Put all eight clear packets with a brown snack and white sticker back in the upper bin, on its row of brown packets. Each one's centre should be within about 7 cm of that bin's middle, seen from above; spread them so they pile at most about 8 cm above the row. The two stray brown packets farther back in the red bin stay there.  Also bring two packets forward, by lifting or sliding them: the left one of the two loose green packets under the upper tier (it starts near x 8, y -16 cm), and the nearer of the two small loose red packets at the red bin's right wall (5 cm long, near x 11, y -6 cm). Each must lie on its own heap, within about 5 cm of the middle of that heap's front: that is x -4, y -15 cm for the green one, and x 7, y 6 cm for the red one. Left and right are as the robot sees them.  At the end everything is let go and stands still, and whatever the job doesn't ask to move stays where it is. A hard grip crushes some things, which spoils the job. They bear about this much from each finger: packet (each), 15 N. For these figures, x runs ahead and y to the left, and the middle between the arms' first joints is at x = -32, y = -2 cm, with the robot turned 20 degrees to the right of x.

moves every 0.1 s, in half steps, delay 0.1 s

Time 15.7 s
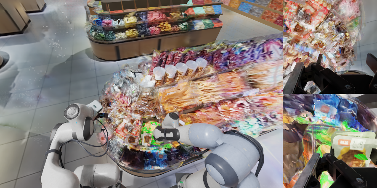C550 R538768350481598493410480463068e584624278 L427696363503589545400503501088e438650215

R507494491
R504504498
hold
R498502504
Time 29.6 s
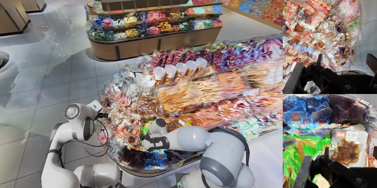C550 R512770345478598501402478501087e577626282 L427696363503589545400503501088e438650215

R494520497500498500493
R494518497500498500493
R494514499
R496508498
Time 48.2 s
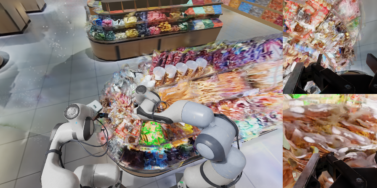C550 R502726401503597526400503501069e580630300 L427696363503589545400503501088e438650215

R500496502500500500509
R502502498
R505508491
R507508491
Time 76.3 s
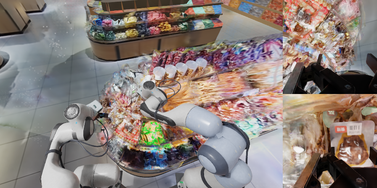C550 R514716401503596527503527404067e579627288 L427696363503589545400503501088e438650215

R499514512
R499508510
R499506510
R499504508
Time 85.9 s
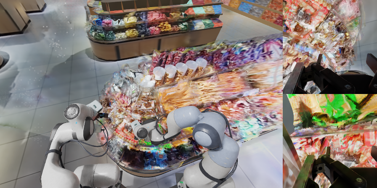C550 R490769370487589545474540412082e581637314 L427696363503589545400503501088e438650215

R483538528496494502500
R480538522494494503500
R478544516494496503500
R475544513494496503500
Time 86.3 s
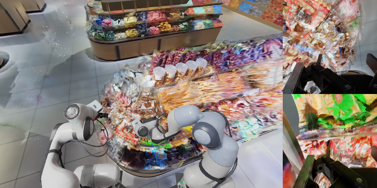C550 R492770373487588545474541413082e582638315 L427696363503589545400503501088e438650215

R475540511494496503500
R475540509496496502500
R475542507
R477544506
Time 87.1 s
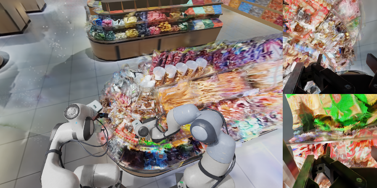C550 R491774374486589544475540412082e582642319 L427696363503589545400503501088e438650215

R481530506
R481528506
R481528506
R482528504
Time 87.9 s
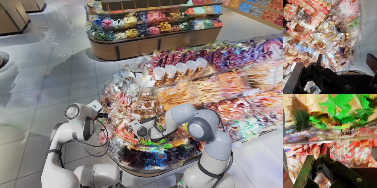C550 R488778375486589544475539411082e580645323 L427696363503589545400503501088e438650215

hold
R500502496
R499504490
R499504486
R498504480
R498504476
R497504470
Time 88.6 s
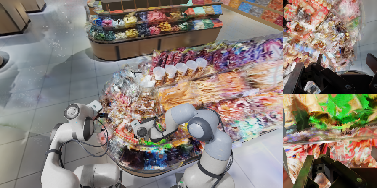C550 R488778375486589544475540412082e580645323 L427696363503589545400503501088e438650215

R496504464
R496504460
R496502458
R502500462
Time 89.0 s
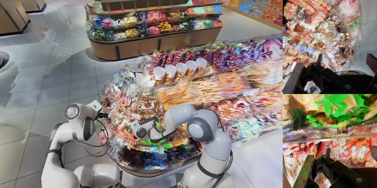C550 R487779373485589544475540412082e579645323 L427696363503589545400503501088e438650215

R505492467
R505488467
R504484465
R504480463
R504478461
R504474457
R503472455
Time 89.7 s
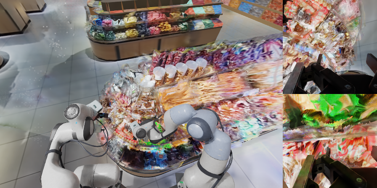C550 R487779372485589544475540412082e579645323 L427696363503589545400503501088e438650215

R505472451
R505474447
R504474445
R506476443
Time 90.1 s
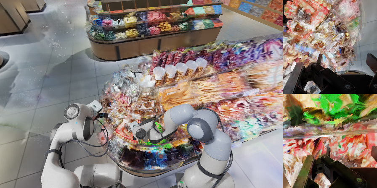C550 R486777372485588544475540412082e579644322 L427696363503589545400503501088e438650215

R506480439
R508482439
R510484439494500499500
R512484440494502499500
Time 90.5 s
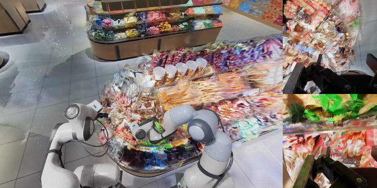C550 R485776371484588545476541412082e579643321 L427696363503589545400503501088e438650215

R514486444492502499500
R517484448492502497500
R524480459494502497500
R527472471
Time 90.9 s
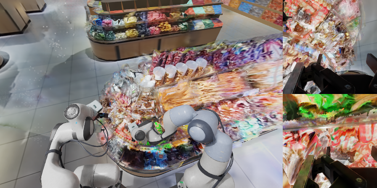C550 R483775367484588544475539411082e578643320 L427696363503589545400503501088e438650215

R528464481
R529464485
R531468487
R533474485
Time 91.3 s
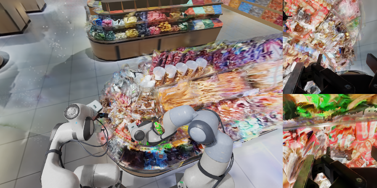C550 R483774366484589543475538411082e578642319 L427696363503589545400503501088e438650215

R533478485
R530478483
R531478485
R529478489
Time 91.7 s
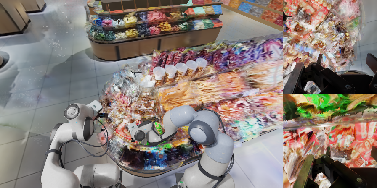C550 R483774365484589542475538411082e578641318 L427696363503589545400503501088e438650215

R524478498
R514480503
R505484506
R496492504
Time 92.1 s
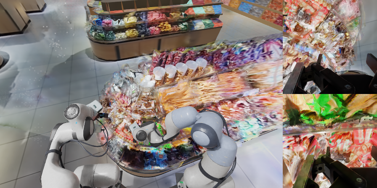C550 R487771364485589542476538411082e579638314 L427696363503589545400503501088e438650215

R494498503
R492504503
R494506501
R494506501
R494504501
R494504501
R494504501
R494504501
R494504501
R494504501
R494504501
R494504501
R494504501
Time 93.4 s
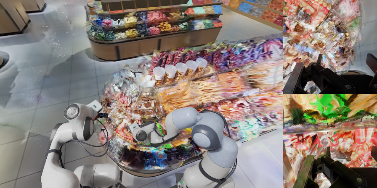C550 R487770364485589543476539411082e579637313 L427696363503589545400503501088e438650215

R496504500
hold
hold
hold
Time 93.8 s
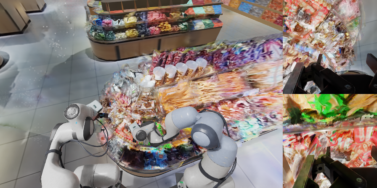C550 R486771364485589542475538411082e579638314 L427696363503589545400503501088e438650215

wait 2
R507488505
R511478507
R516474514
R520470522
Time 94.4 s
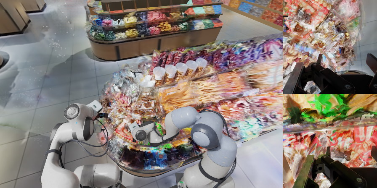C550 R486771364485590542475538411082e579638314 L427696363503589545400503501088e438650215

R523470528504500500460
R525472532504500500460
R523476532504500500460
R523480532504500500472
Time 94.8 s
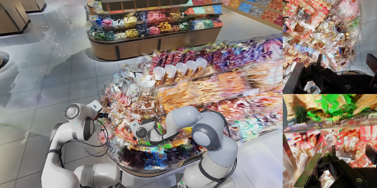C550 R487769368485590542475537411056e580638314 L427696363503589545400503501088e438650215

R521486530502500500488
R521490526502500500495
R516492518
R513498513
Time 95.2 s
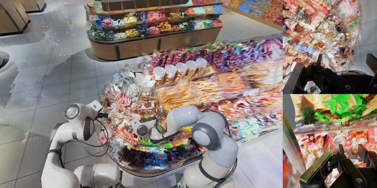C550 R489768372485589543475538411036e581638314 L427696363503589545400503501088e438650215

R511502509
R509504507
R507510507
R505514506
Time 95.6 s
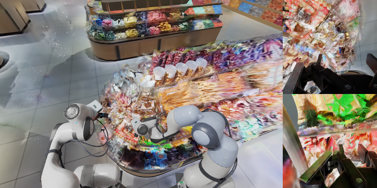C550 R490769373486589543474539411036e581638314 L427696363503589545400503501088e438650215

R500514504
R498510502
R494506503
R494502503
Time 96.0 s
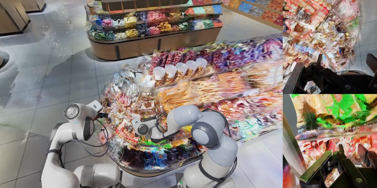C550 R491770374487590542474538411036e581639315 L427696363503589545400503501088e438650215

R494500505
R496500504
R498500502
R498502502
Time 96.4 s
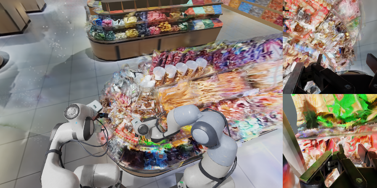C550 R491770374486589543476539411036e581639316 L427696363503589545400503501088e438650215

hold
hold
hold
hold
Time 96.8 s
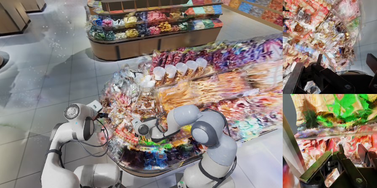C550 R490771374485589543476539411036e581639316 L427696363503589545400503501088e438650215

hold
R502498500500500500476
R502498500500500500476
R502498500500500500476
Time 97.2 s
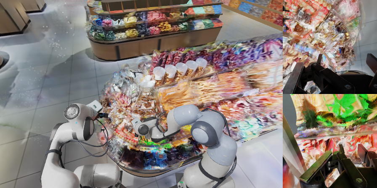C550 R490771374485589543475539411027e581639316 L427696363503589545400503501088e438650215

R502500498500500500493
R503502494
R503502494
R503502494
R503502494
R503502494
R504502496
R504502496
R504500496
R504500496
R504500496
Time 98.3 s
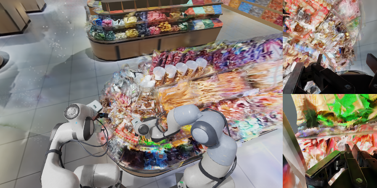C550 R490771374485589543475539411011e581639316 L427696363503589545400503501088e438650215

R504500498
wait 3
R502500498500500498506
R502500498500500498506
R502498500500500498505
R500496504
R500494504
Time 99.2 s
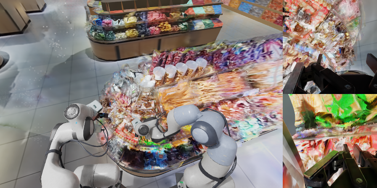C550 R490771373485589542476538411017e581639316 L427696363503589545400503501088e438650215

R500494504
R500494504
R500496504
R500496504
R500496504
R500496504500500500494
R500496504502500500494
R500496504502500500494
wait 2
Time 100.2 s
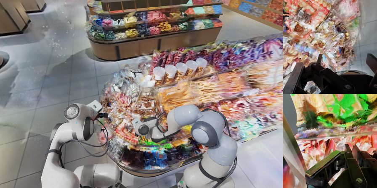C550 R491771374485589543475539411011e581639316 L427696363503589545400503501088e438650215

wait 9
R500488496
R501478492
R503466486
R506460481
R508468483
R511478491
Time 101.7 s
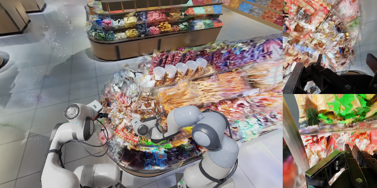C550 R490767373486589544476540412011e581637313 L427696363503589545400503501088e438650215

R512490495
R510496499
R506500499494500503500
R504498500494500503500
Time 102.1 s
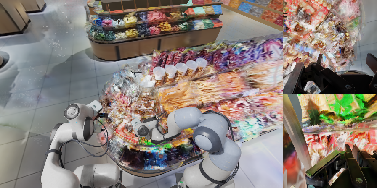C550 R491765372486588545476541412011e581635309 L427696363503589545400503501088e438650215

hold
hold
hold
hold
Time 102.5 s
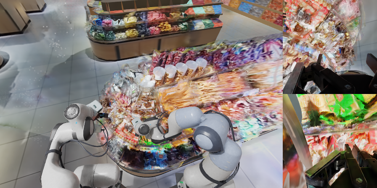C550 R491765372485589543476539411011e581635309 L427696363503589545400503501088e438650215

hold
hold
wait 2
R495496474
R489492447
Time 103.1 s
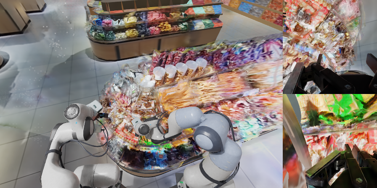C550 R491765371485589542476538411011e581635309 L427696363503589545400503501088e438650215

R475494428
R466496423
R450508445
R440520468504506500500
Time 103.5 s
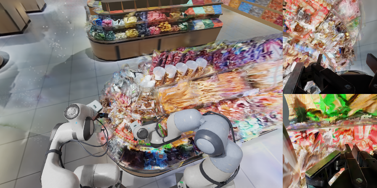C550 R487765362484590541477537410011e579633306 L427696363503589545400503501088e438650215

R453520489504506500500
R444526504
R443536514
R439542516
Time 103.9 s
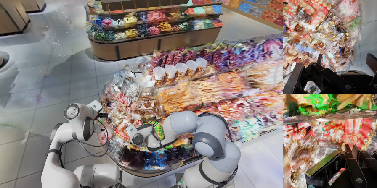C550 R482765357486589543477540411011e576634306 L427696363503589545400503501088e438650215

R447542515
R453546515
R459546516
R464544518
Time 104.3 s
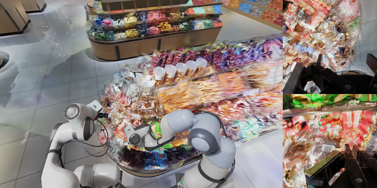C550 R478768357486589542476539411011e574637310 L427696363503589545400503501088e438650215

R466542518
R469538515
R473538515
R478540516
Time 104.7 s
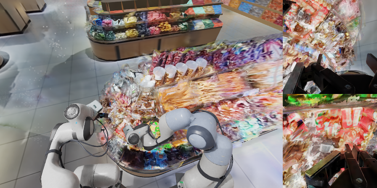C550 R476770358486590542476538411011e573639314 L427696363503589545400503501088e438650215

R478542516
R480538516
R479532514
R479528512
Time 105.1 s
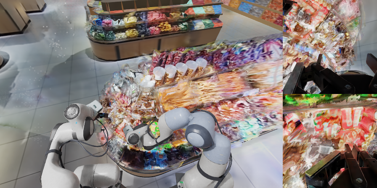C550 R475772359486590542476538411011e572641316 L427696363503589545400503501088e438650215

R479526512
R481526512
R481526512
R483526508
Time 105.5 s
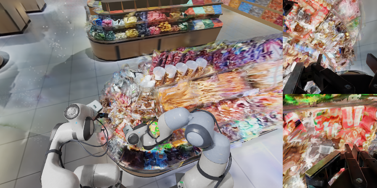C550 R475773359486589543475539411011e572642316 L427696363503589545400503501088e438650215

R486522503
R492514501
R498506500
hold
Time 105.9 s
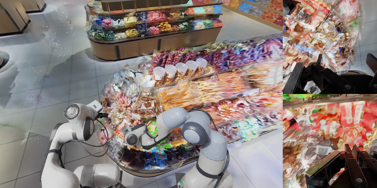C550 R473776360486589543475538411011e570645320 L427696363503589545400503501088e438650215

R504492500
R504492500
R504492500
R504492500
R504492500
R504492500
R504492500
R504492500
R504494500
R504496498
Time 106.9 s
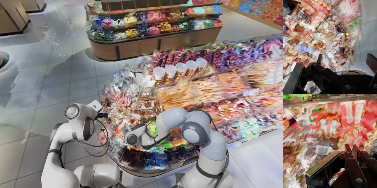C550 R472776360485589543475539411011e570645320 L427696363503589545400503501088e438650215

R506498495
R506500495
R506502495
R504502496
